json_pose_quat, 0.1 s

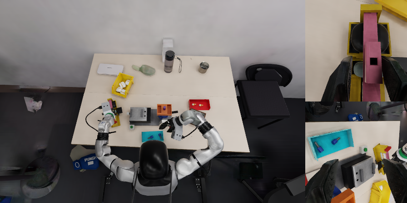R 205 -59 230, -19 65 -74, 14 76 64, 56. L 402 296 76, 72 18 -67, 24 -97 -1, 34. Camera 2 0 1058, 41 0 -91, -4 -100 -2
{"right": {"position": [0.205, -0.059, 0.230], "rotation": [0.113, -0.035, -0.931, -0.346], "gripper": 0.056}, "left": {"position": [0.402, 0.296, 0.076], "rotation": [0.054, -0.907, -0.107, -0.404], "gripper": 0.034}}

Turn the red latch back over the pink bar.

{"left": {"position": [0.406, 0.292, 0.081], "rotation": [0.044, -0.903, -0.106, -0.414], "gripper": 0.036}}
